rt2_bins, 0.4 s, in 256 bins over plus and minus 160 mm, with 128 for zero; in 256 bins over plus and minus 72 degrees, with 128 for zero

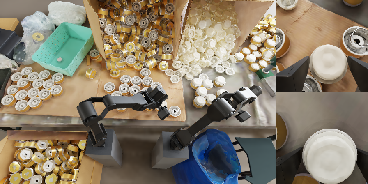R 216 -549 18, 12 -18 -98, -84 -54 0, 77. L 215 -130 72, 37 -54 -76, -84 -55 -2, 57. Camera -196 4 940, 48 1 -88, 4 -100 1

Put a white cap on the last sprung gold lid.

0 128 129 151 128 128 127 21 128 128 115 128 128 128 95
